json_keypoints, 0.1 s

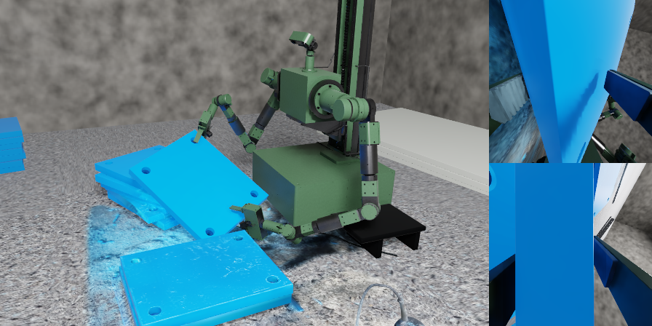R 474 -252 327, 55 60 -58, 8 65 76, 49. L 393 105 84, 50 -86 -9, 23 4 97, 83. Camera 938 1742 965, -32 -88 -34, -94 34 0
{"right": {"points": [407.8, -324.0, 396.3, 471.2, -274.3, 300.8, 476.9, -229.3, 353.3]}, "left": {"points": [332.3, 208.6, 94.6, 404.6, 107.3, 134.3, 380.5, 103.5, 33.8]}}

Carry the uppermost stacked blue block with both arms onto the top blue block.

{"right": {"points": [408.6, -324.3, 399.0, 475.2, -259.3, 322.3, 476.8, -244.4, 339.8]}, "left": {"points": [334.2, 205.5, 94.6, 406.7, 104.3, 134.1, 382.6, 100.5, 33.9]}}
